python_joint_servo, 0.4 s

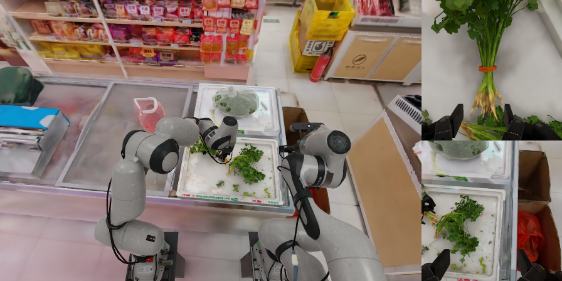R joints -2 -64 -10 -163 -5 127 -7, 347 -361 425, 46 1 -89, 0 -100 -1, 89. L joints -13 35 -27 -109 24 138 -106, 490 -87 99, 0 1 -100, 79 -61 -1, 58. Camera -151 -2 1255, 55 1 -83, 0 -100 -1
right.servo_j([-0.042, -1.113, -0.170, -2.847, -0.095, 2.213, -0.121])
right.gripper.move(0.089)
left.servo_j([-0.221, 0.619, -0.475, -1.899, 0.411, 2.415, -1.854])
left.gripper.move(0.058)

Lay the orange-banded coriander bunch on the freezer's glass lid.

left.servo_j([-0.250, 0.691, -0.435, -1.884, 0.453, 2.472, -1.884])
